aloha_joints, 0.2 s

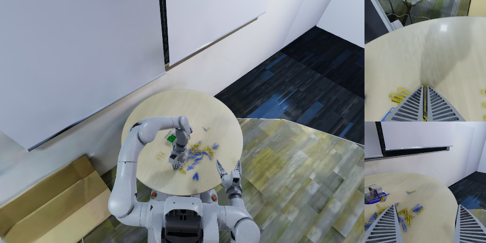R joints -142 5 8 -166 4 -23 8, 363 -256 165, 94 1 -34, 0 -100 -1, 119. L joints -40 0 141 -76 3 -61 -36, 364 60 21, -25 15 -96, 50 87 0, 5. Camera -142 0 1317, 56 2 -83, 4 -100 0
[-0.699, 0.007, 2.470, -1.322, 0.051, -1.072, -0.628, 0.04, -2.481, 0.088, 0.139, -2.900, 0.076, -0.409, 0.134, 0.99]

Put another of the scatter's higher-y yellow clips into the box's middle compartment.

[-0.702, 0.002, 2.466, -1.222, 0.042, -1.177, -0.631, 0.04, -2.481, 0.088, 0.139, -2.900, 0.076, -0.409, 0.134, 0.99]
